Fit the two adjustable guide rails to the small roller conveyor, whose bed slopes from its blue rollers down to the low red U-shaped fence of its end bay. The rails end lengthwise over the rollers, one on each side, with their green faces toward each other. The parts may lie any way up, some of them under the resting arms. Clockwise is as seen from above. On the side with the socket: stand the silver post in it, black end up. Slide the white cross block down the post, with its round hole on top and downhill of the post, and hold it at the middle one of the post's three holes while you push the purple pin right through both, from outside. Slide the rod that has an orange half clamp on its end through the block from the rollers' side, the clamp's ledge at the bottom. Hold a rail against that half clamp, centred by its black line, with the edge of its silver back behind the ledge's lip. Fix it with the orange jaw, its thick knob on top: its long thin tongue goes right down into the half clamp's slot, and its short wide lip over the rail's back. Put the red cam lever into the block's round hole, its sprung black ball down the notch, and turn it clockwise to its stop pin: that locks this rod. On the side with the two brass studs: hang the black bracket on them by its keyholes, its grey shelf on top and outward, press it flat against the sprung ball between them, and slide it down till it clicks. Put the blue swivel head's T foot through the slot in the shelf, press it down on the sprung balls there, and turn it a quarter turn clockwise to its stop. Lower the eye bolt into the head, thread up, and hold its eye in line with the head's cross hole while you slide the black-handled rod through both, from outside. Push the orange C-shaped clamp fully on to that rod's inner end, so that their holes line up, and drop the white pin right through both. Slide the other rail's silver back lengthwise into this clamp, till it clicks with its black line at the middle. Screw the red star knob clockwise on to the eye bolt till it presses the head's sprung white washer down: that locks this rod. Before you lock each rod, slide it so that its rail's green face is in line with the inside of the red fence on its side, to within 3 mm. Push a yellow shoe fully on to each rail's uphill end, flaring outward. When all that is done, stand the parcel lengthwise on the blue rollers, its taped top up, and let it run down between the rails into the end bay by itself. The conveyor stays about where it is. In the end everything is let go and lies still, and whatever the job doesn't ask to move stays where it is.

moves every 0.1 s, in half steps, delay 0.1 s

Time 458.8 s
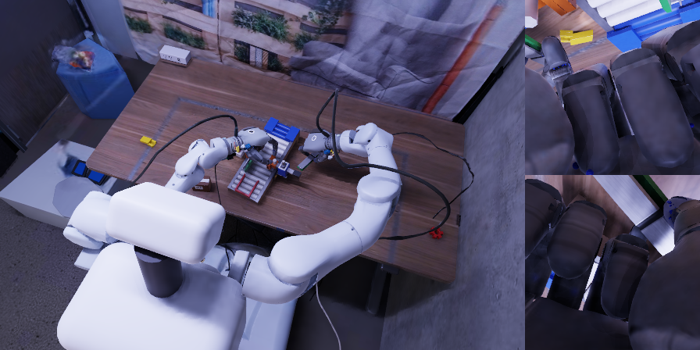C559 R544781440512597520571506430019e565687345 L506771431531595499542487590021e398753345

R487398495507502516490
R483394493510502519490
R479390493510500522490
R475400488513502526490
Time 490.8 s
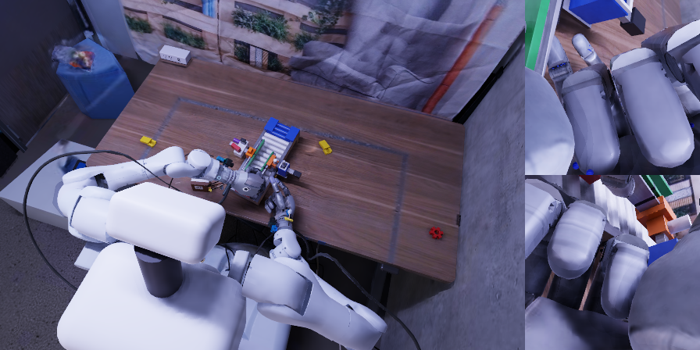C559 R506780411443477579477412458064e558733280 L494785418544538581587503451013e366726374

L507498508
L504498505
hold
hold
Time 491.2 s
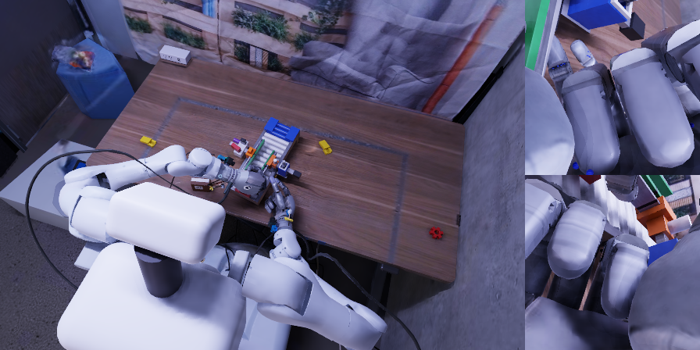C559 R506780411443477579477412458064e558733280 L495785420544538581587503451013e367726375

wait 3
L503498506
L506498510
L507498508
L504498505
hold
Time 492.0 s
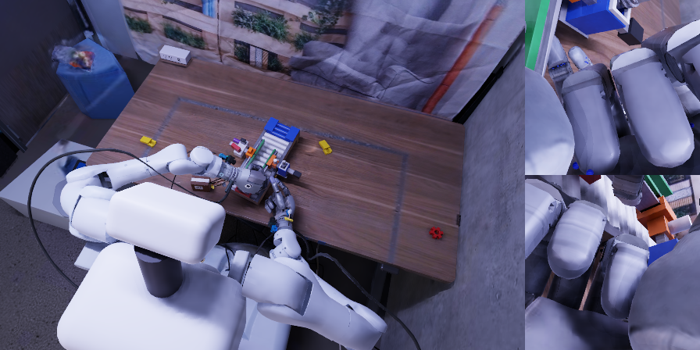C559 R506780411443477579477412458064e558733280 L496785421544538581587503451013e368727375

hold
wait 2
L501500505
L506498510
L504498509503498499490
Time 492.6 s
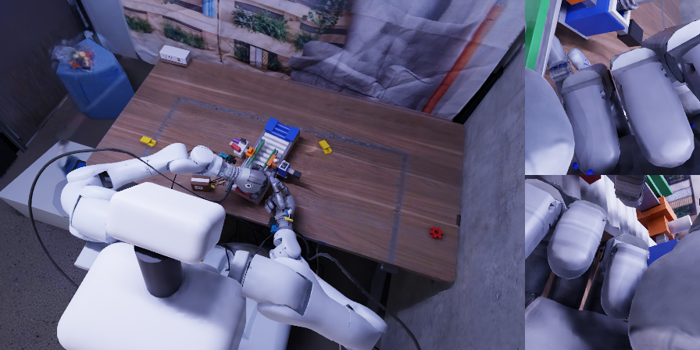C559 R506780411443477579477412458064e558733280 L496784422544538581587503451013e369727376

L503498506
hold
hold
hold
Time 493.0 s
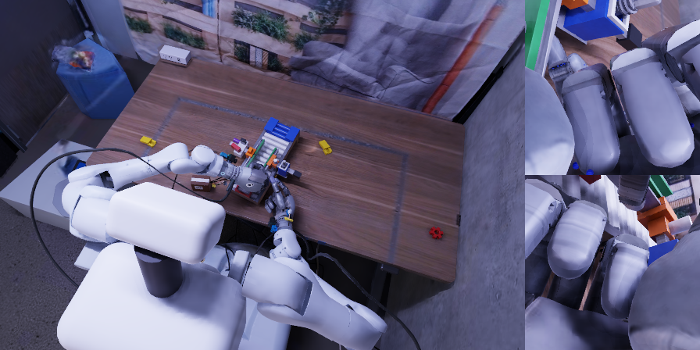C559 R506780411443477579477412458064e558733280 L497784422544537582587504451013e369727376

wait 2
L500500500
L498500499504500498490
L500500500
L499500502
hold
L499500502503502499490
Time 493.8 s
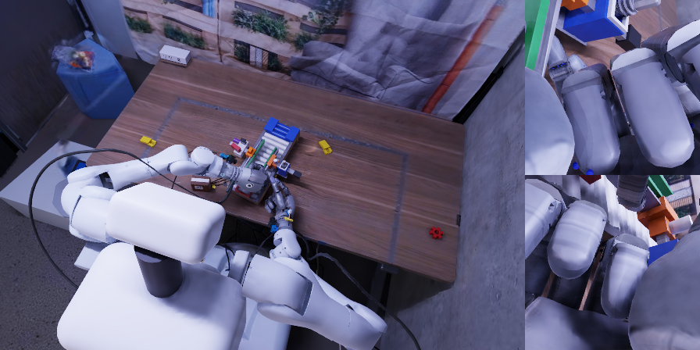C559 R506780411443477579477412458064e558733280 L497784423544535583588503452013e369727375

hold
L499500502500504500490
L499498502499504502490
L498498503498504503490
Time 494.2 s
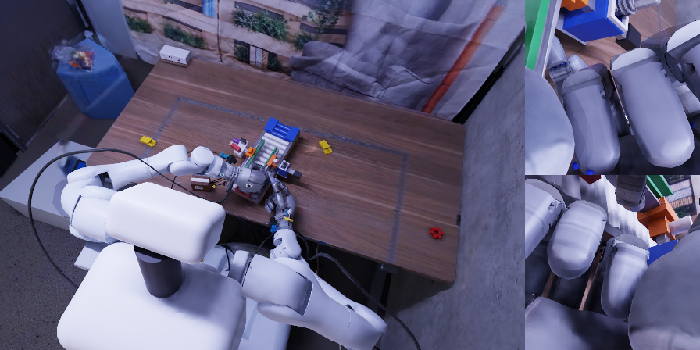C559 R506780411443477579477412458064e558733280 L497784423546535582587504450013e369727376

L499498502496502502490
L499498502496500502490
L500498500496498502490
L502498501497496501490
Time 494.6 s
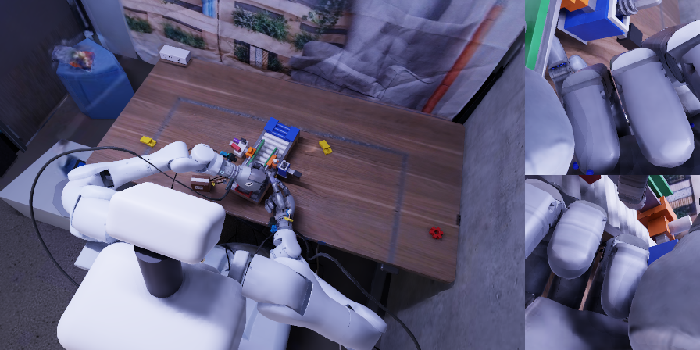C559 R506780411443477579477412458064e558733280 L497784423546537581586504449013e369726377

L503498499500496500490
L501500498501496498490
hold
L500500500504500498490
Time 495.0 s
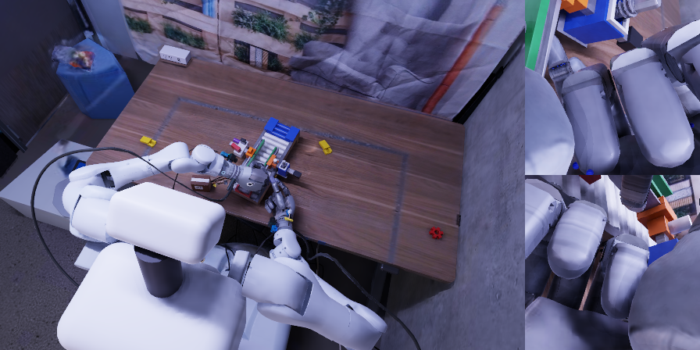C559 R506780411443477579477412458064e558733280 L497784423543537582588504452013e370727376

L499500502503502499490
L499500502
hold
L501500503
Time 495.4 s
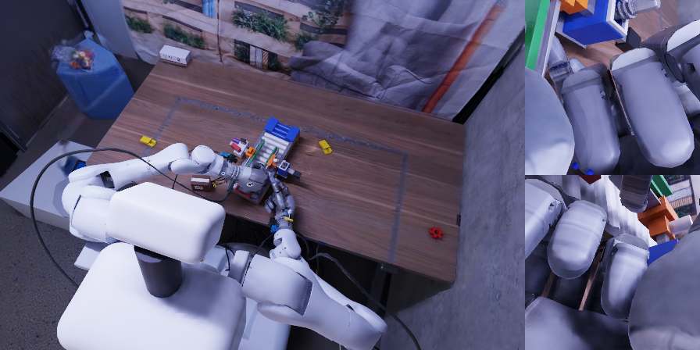C559 R506780411443477579477412458064e558733280 L497784423544536582587504451013e369727376

hold
hold
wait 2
L504498505
L506498510501500498490
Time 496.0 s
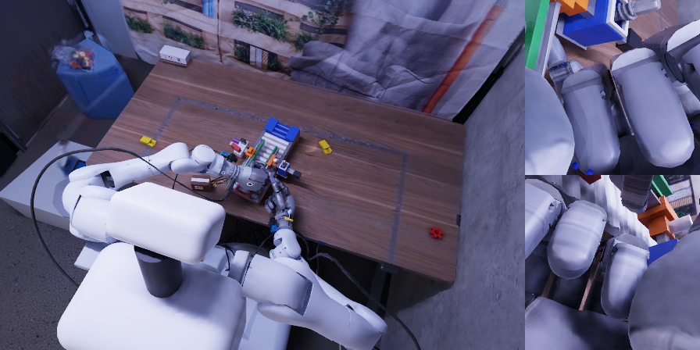C559 R506780411443477579477412458064e558733280 L497784424544536582587504451013e370727376

L505498507
L502500504
hold
hold
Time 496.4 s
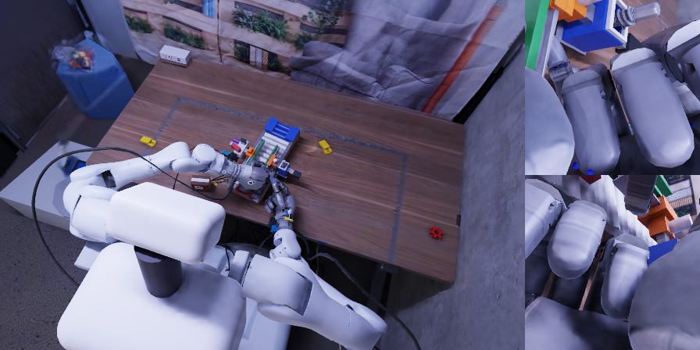C559 R506780411443477579477412458064e558733280 L498784425544535582587504452013e370727377

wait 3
L504498505
L506498510500498500490
L505498507
L502500504
hold
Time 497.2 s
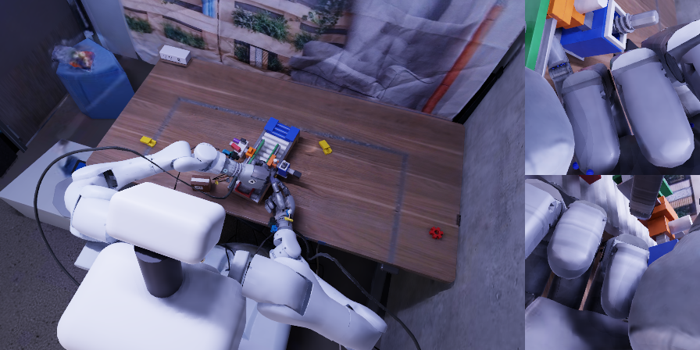C559 R506780411443477579477412458064e558733280 L499784426544535583588504452013e371727377

hold
hold
hold
hold
L498500499
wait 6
L500500500500500500516
L500500500500500500516
L500500500500500500511
hold
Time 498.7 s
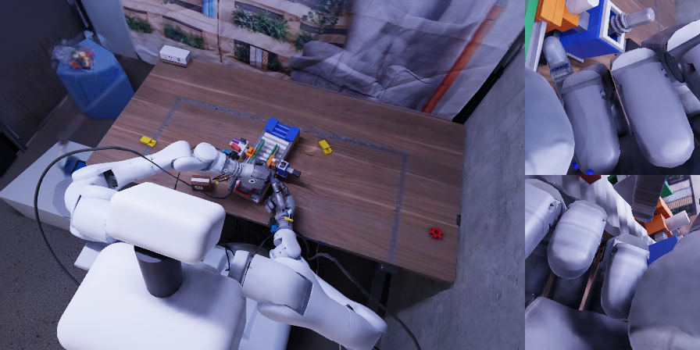C559 R506780411443477579477412458064e558733280 L499783427544535583588503452023e372727377

hold
hold
hold
L498498496
L499496495
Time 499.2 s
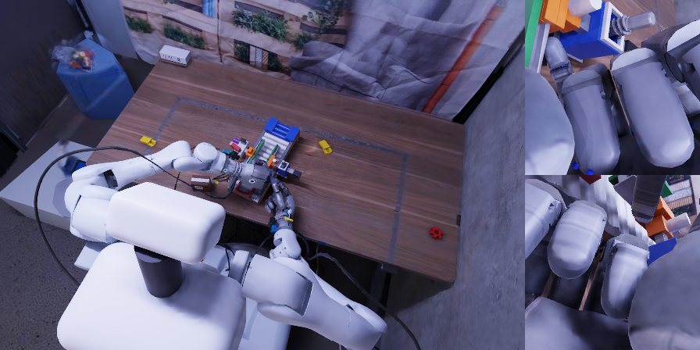C559 R506780411443477579477412458064e558733280 L499783427544535583588503452024e372727377

L495488493
L493484492
L491478488
L490476485
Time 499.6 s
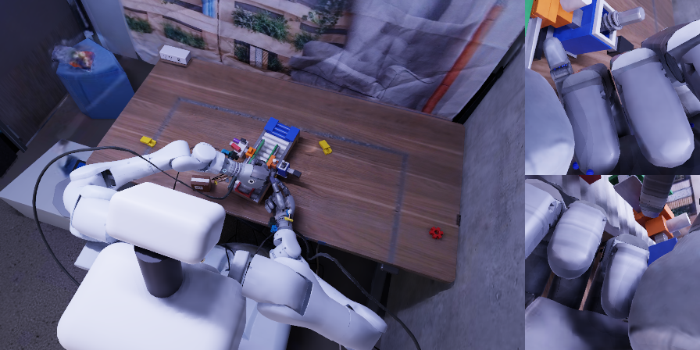C559 R506780411443477579477412458064e558733280 L498781425544535583588503452024e370727377

L493484492
L497494498
hold
hold
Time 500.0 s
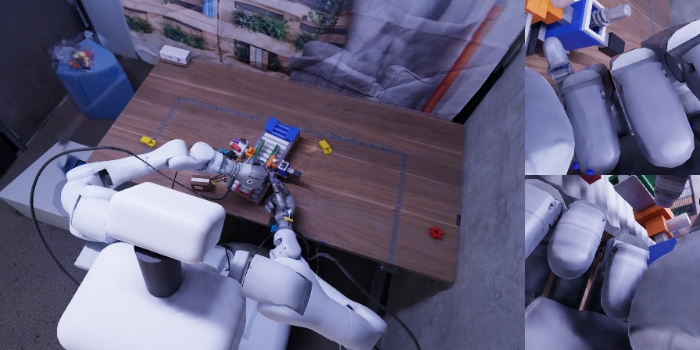C559 R506780411443477579477412458064e559733279 L497778423544535583588504452024e369726377

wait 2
R522496494501504510500
R542494487501508519500
R561494477501514526500
R568492474504516530500
R543496481502510517500
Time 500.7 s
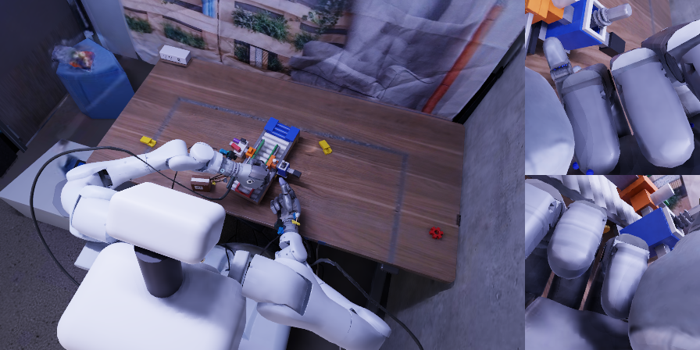C559 R513779409450470581486410458064e560731277 L497778423544535583588504452024e369726377

R545496482502508517500
R558490480503512527500
R547494483502510517500
R543492481503510518500
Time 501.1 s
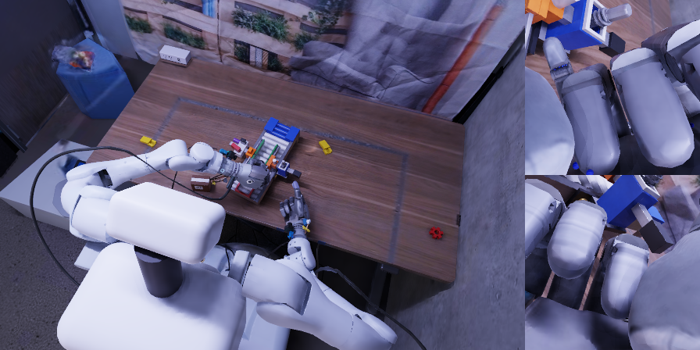C559 R524778405463461584498410457064e561728273 L497778423544535583588504452024e369726377

R559492478503514527500
R547496483501510519500
R544492484503510518505
R559492478503512527505
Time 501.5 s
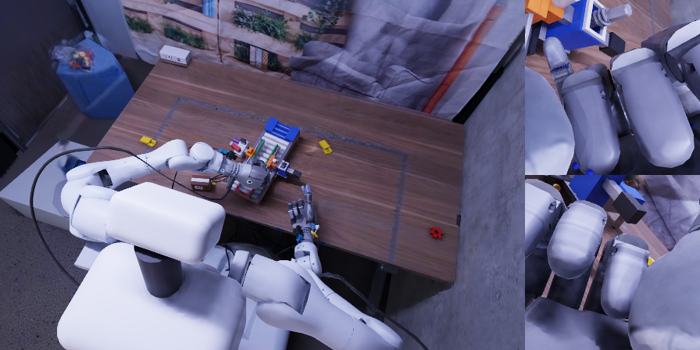C559 R533777402476455586508411456064e563724270 L497778423544535583588504452024e369726377

R545496482501510519500
R544492484503510518500e502484480
R556492479505512528500
R545496482502510517500
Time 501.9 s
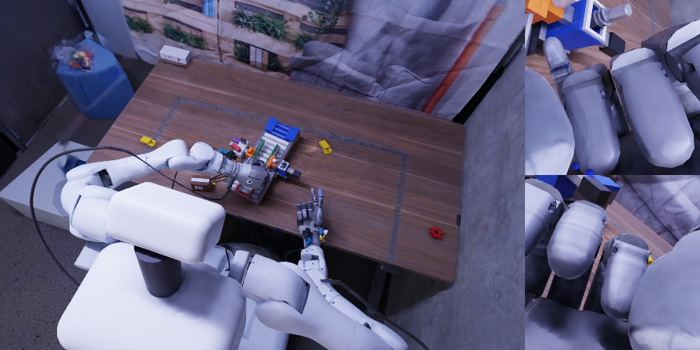C559 R544776398493450586521415452068e565720267 L497778423544535583588504452024e369726377

R547494483502510517500
R558494480503512527500
R546494485503508518500
R546492485503510518500e497486477
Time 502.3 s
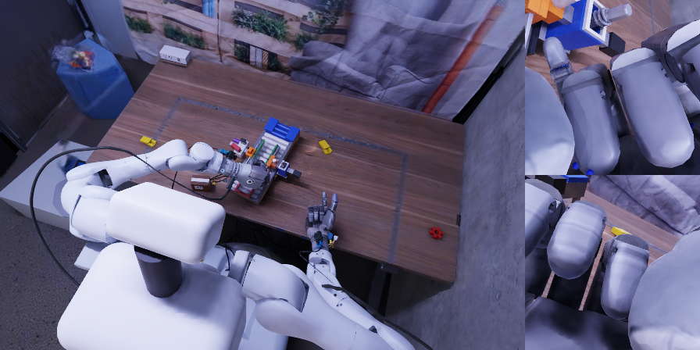C559 R554776394507449586530419449068e566716265 L497778423544535583588504452024e369726377

R559498478503514527500e494484471
R548498481501510519500
R549498482502510517500
R560498479503512527500e488490468
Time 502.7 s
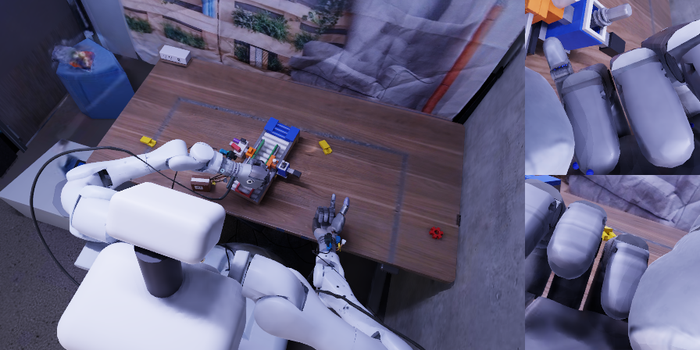C559 R564775391522450584538426445068e566713260 L497778423544535583588504452024e369726377

R548498484502510517500e480502463
R553500480502512517500
R559502478502514524500
R572500474504514530500e470508460
